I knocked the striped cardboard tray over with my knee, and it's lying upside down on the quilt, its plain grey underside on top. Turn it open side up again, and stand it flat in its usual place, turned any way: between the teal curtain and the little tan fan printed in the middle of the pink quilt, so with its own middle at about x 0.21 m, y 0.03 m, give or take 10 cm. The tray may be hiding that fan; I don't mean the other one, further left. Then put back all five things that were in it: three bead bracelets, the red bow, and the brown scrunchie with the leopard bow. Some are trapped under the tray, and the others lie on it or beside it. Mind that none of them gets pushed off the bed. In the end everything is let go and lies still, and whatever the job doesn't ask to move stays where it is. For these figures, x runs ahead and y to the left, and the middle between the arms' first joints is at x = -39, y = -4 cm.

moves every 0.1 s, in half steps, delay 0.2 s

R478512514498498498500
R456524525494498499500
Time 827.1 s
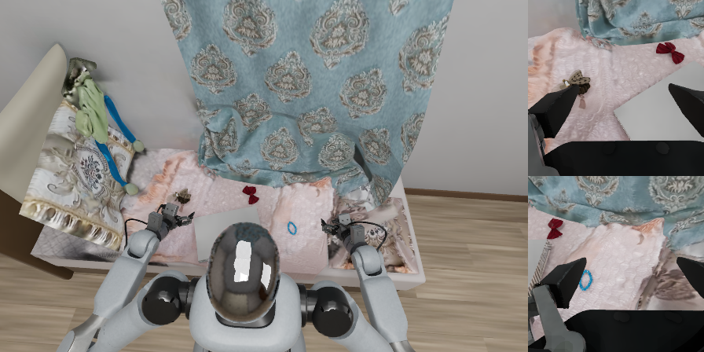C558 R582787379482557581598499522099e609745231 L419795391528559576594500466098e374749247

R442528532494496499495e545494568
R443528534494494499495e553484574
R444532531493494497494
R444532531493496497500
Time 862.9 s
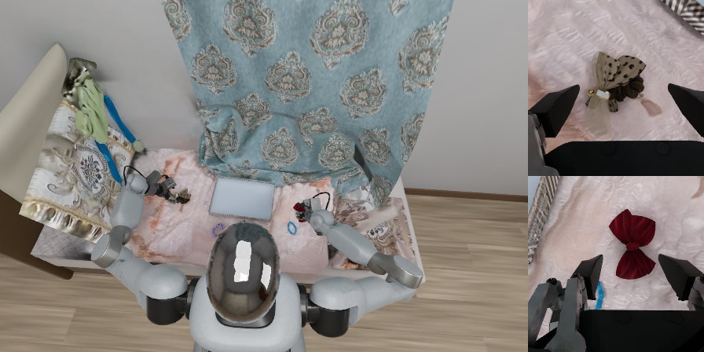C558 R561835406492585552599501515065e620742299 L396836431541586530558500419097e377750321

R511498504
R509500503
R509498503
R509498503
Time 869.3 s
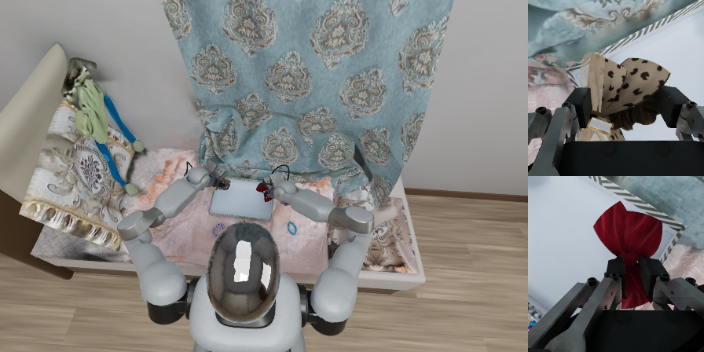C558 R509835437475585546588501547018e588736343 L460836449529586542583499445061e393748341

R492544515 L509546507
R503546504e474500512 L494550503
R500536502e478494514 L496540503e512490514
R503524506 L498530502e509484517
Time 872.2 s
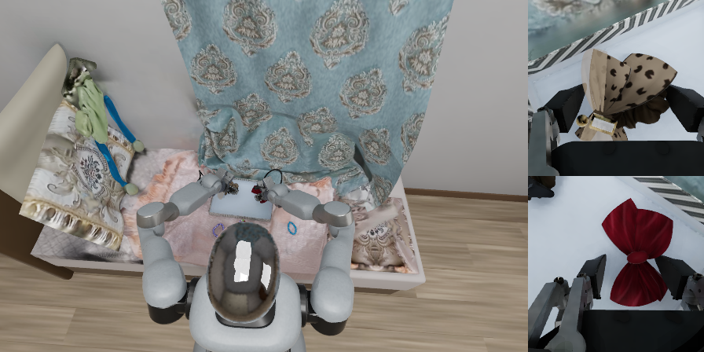C558 R504850440473585546587501550057e577737349 L465852450527586544585500447084e402745349

R511484492500502498515 L497480492500500500514
R514464484500502498515 L492460485500500500514
R505420483500500502510 L496422487500500500510
R490386485 L506396489
R502414473501500504500 L511416470504500497500e449456488
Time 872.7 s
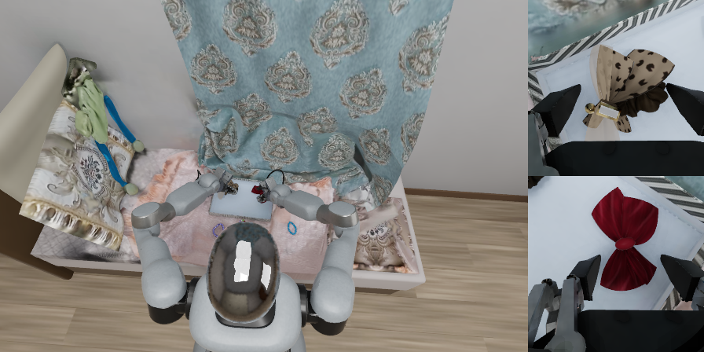C558 R509845437476586545588499548071e582734347 L461845448525587543586501448097e397742347

R515458453501504504500 L503456445502496498500e447468476
R526492435498506502500 L495496422498496500500
R526494437499506504500e548482474 L498500425500494500500
R523494440501506504500e544480475 L500504423500494498500
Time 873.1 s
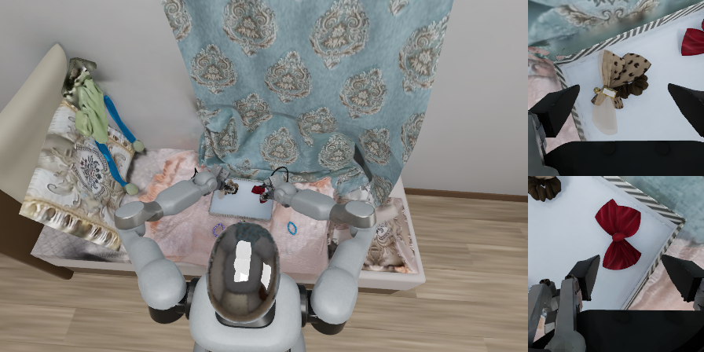C558 R516834430478586547589498545071e594728343 L460834440524586545588501452097e387736343

R531496440500506502500 L500502425500494498500e465484473
R528498439498504502500 L496502428500494498496e468478477
R528498439500506502500 L495502430500496500500
R527496441500506502500 L495502430500494498500
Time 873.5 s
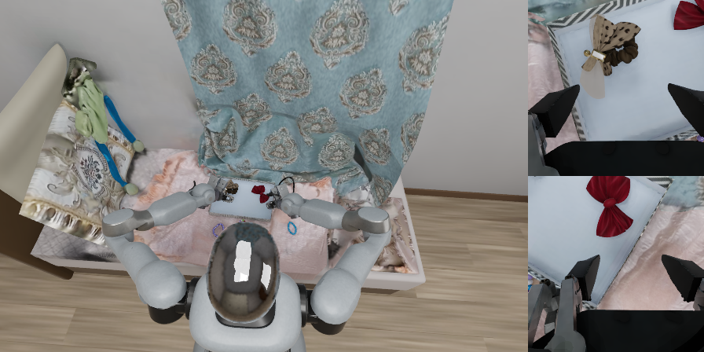C558 R524835418480586548592499540071e603726336 L457835426521586547590501457097e380735336

R526498437498506502500 L496506424498494498500
R529496441500506502500 L494506424498494500500
R529498441500506502500 L494504426498494498500
R529498441500506502500 L496506424498494498500
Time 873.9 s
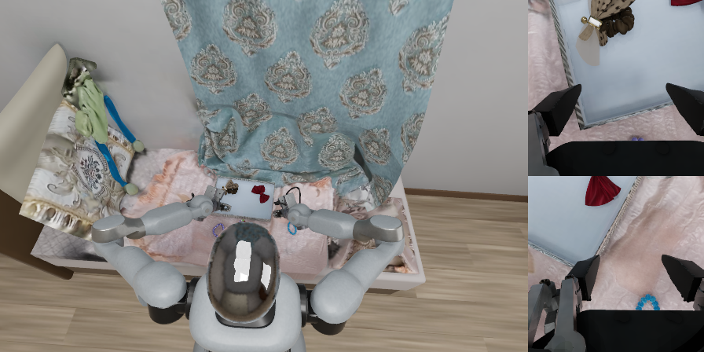C558 R533835406483586549594499534071e612725328 L454835414518586549593501463094e374734330

R529498441501506504500 L492504424500492500500
R531498440498506502500e535502444 L496504424498494498495
R533498442498506502500e533502444 L494506424498494498495
R511494468 L497502454
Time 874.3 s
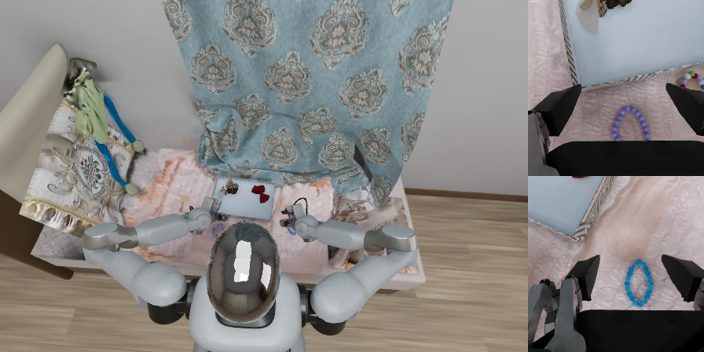C558 R542836394486586549596499529071e618724319 L452836400516586549595501468093e369733324

R508494474500502502500 L501504457498498498500
R512494472502504502500 L496500460500496500500
R519498467 L493504455500496500500
R504496477 L501502467
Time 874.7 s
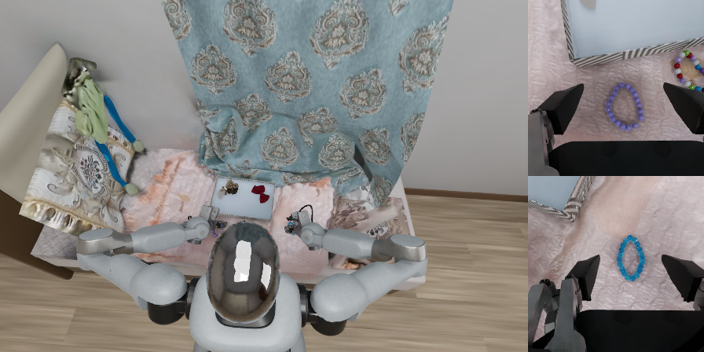C558 R547836387488586550597499525071e623723312 L450836391514586550596501472090e367733319

R493494495 L497502472498498500500
R488494502 L498502474
R490494504 L498504474498498500500
R490494504 L498502478
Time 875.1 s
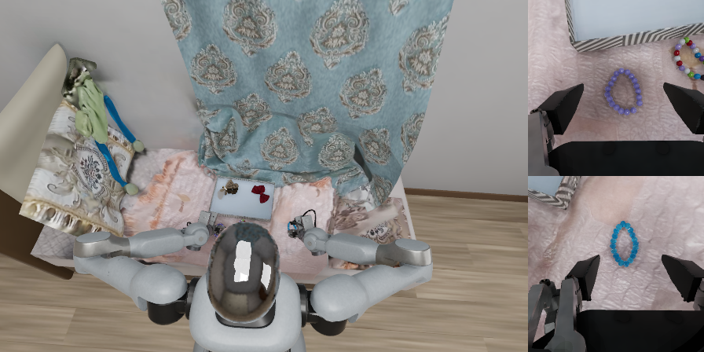C558 R549837384488586550597499525071e624723309 L449836386513586550596501474090e365732317

R490494504 L499500480500498498500
R490494504 L498502478
R490494504 L496504478
R492494503 L499502482500498500500
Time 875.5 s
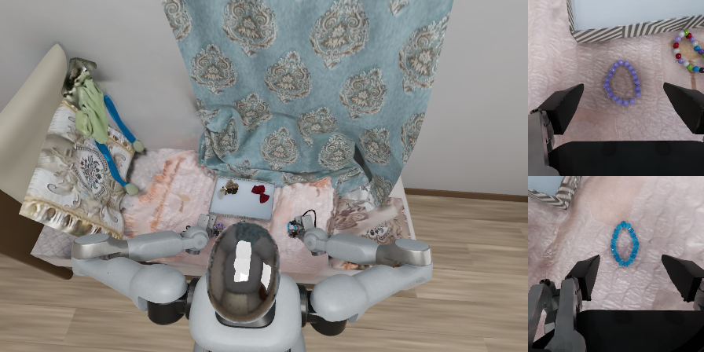C558 R549837384488586550597499525071e624723309 L448837383513586550597500475090e365732315

R494496503 L500500488
R496498503 L503500491
L501500496
L501502496
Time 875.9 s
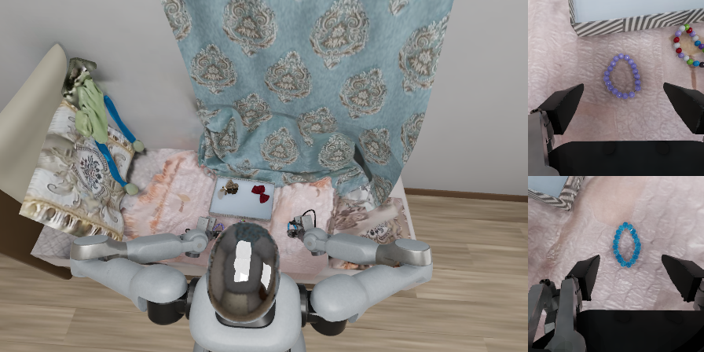C558 R548836384487586550597500525071e624723309 L448837381512586550597500476090e364732314

L501502496
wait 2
R497518509
R497536517
R499548516 L503528508498494500500
R503552516498498498500 L505556517500486500500
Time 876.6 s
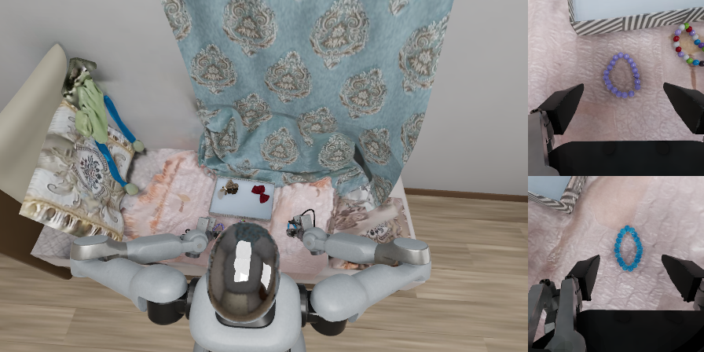C558 R547839386486585550597500526071e623724311 L448837381512586550597500476090e365734315

R503552516 L500570526500488502500
R505550517 L494572527
R504542512e485530505 L494552525
R503532508e490526500 L492534515
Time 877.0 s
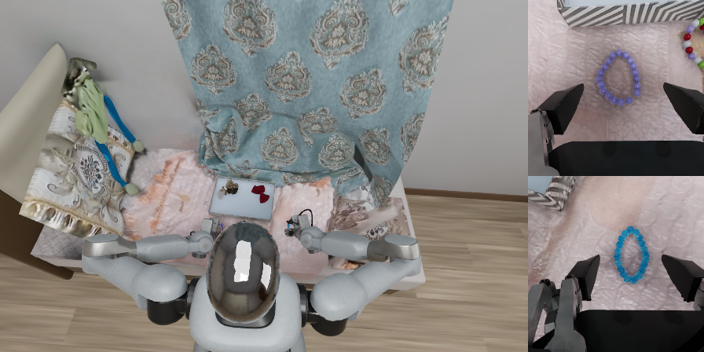C558 R546848390486586550596500527071e619729315 L450849385510586551598500482090e369739319

R503520504 L493518509e503514495
R502510502 L497510505e501510492
R502506500500500500460 L499504504500500500460
R502504498500500500460 L499500506500500500460
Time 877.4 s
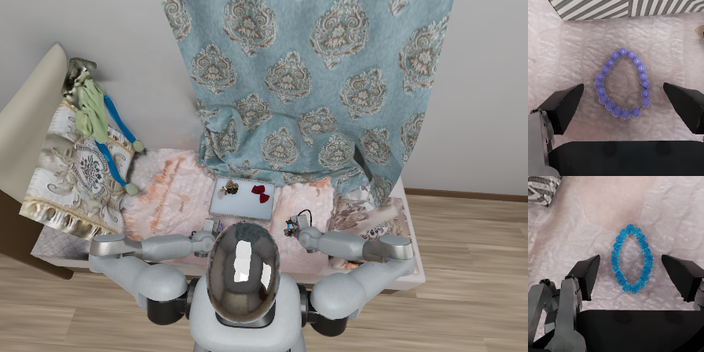C558 R546852391486586550596500527071e617732316 L449854386509586550598501482090e372743320

R502504498500500500460 L499500504500500500460
R501502496500500500460 L499498504500500500460
R501502496500500500460 L499498504500500500460
R501504496498500500460 L499498504500500500460
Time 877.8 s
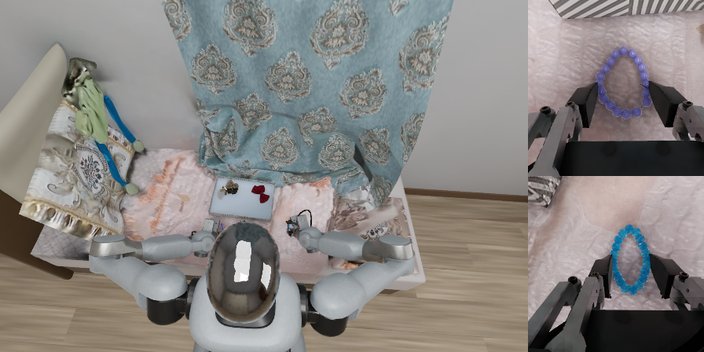C558 R546852392486585550596500527041e617733316 L450854386509586550598501482057e372743319

R503504495498500500460 L499498504500500500460
R504484497 L499478504
R504462497 L499458504
R502422500 L503420506
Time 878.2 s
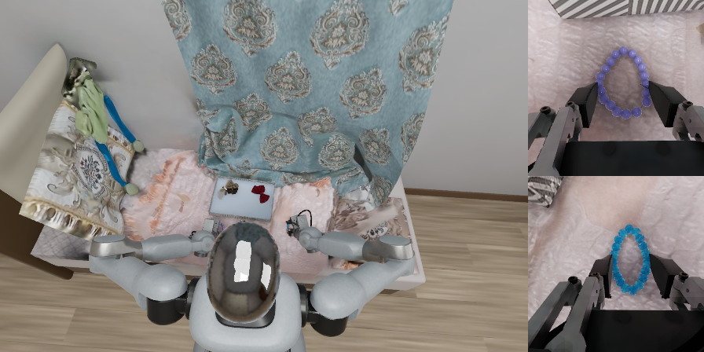C558 R546852391486586549596500527041e618731315 L449853386508586550598501482057e371742319

R498396498 L507394503
R494430501 L511426506
R492476499e506502489 L513472504e494500491
R501502494e501510492 L504500497e498508490
